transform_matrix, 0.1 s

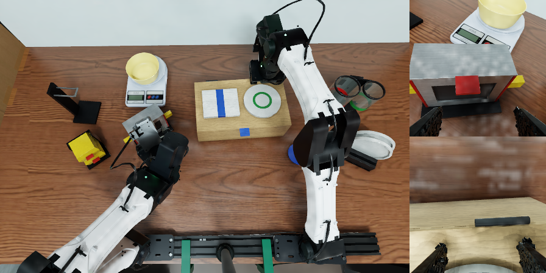R 518 -133 114, 24 1 -97, 6 -100 0, 49. L 318 204 142, 79 35 -51, 47 -87 12, 53. Camera 64 34 799, 35 3 -94, 1 -100 -3
right matrix: 0.969 0.061 0.241 0.518 0.060 -0.998 0.014 -0.133 0.241 0.001 -0.970 0.114; gripper: 0.049
left matrix: 0.398 0.472 0.786 0.318 0.336 -0.873 0.354 0.204 0.853 0.124 -0.506 0.142; gripper: 0.053

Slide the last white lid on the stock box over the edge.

right matrix: 0.972 0.065 0.225 0.511 0.065 -0.998 0.008 -0.130 0.225 0.007 -0.974 0.113; gripper: 0.050
left matrix: 0.410 0.498 0.764 0.323 0.334 -0.861 0.383 0.209 0.849 0.099 -0.519 0.138; gripper: 0.052
